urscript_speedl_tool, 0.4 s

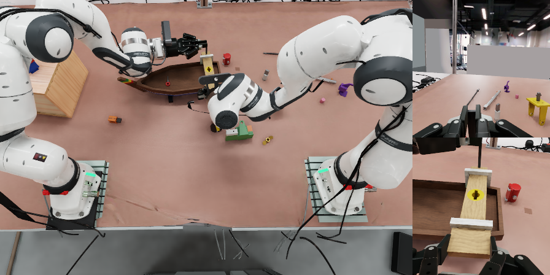R 25 913 596, -10 64 76, 99 -2 14, 57. L -10 843 770, 99 1 15, 15 -7 -99, 14. Camera 1027, 0 93 37, 100 0 0

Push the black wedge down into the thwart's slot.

speedl(in_tool([0.000, 0.000, 0.000, 0.00, 0.00, 0.00]), a=5) # right
rq_move(206) # right
speedl(in_tool([-0.005, -0.001, 0.016, -0.01, -0.31, -0.01]), a=5) # left
rq_move(255) # left
